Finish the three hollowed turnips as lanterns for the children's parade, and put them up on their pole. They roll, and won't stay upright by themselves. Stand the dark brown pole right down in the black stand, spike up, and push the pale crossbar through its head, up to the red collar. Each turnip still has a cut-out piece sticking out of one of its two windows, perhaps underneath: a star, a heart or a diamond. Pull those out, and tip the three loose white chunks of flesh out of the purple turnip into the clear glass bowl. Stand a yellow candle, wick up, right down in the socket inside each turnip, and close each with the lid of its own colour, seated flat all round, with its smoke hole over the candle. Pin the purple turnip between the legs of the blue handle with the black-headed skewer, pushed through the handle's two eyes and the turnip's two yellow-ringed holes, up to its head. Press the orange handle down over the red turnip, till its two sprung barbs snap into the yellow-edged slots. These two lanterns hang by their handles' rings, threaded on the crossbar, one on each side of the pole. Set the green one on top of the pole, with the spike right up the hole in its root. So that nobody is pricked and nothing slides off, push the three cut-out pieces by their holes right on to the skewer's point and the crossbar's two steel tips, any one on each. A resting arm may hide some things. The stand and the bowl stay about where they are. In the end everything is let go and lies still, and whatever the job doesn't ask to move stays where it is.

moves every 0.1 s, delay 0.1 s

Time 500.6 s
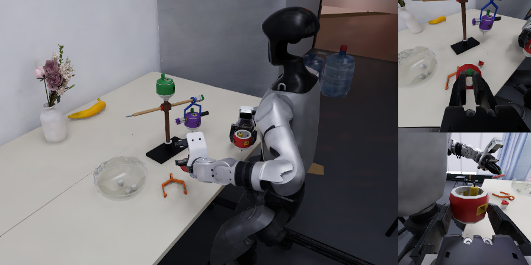C531 R535653493480503402402499520060e583630541 L492644460472545585596506528011e544611399

L524493519499522501490
L524494519499522501490
L524494519499522501490
L524494519498521500490
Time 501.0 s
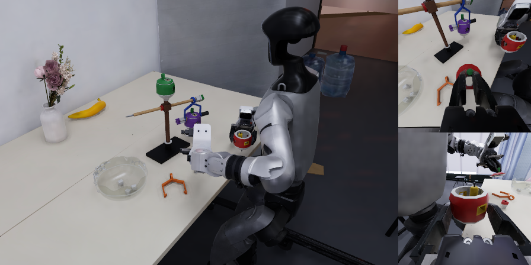C531 R535653494480503402402499520060e582630541 L500641467496547588600509500011e538609399

L524494518498521500490
L525495518498521499490e479499506
L525495517498521499490
L525496517496521499490
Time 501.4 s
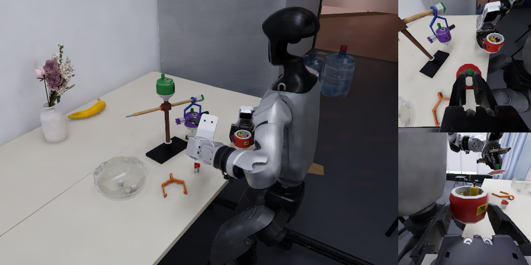C531 R535653494480503402402499520060e582630541 L508638474518550585595512472011e530607401

L526497516495521499490
L526496517496520498490
L526497516496520497490
Re497496503 L527498516495520497490
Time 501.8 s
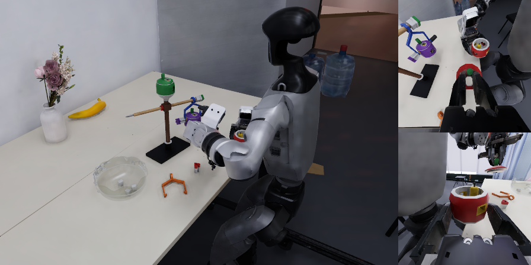C531 R535653494480503402402499520060e582630541 L515636481538555574584514447011e520605406

Re497496503 L528499515493520497490
L529501514492520497490
L528502513491520498490
L526502513490520500490
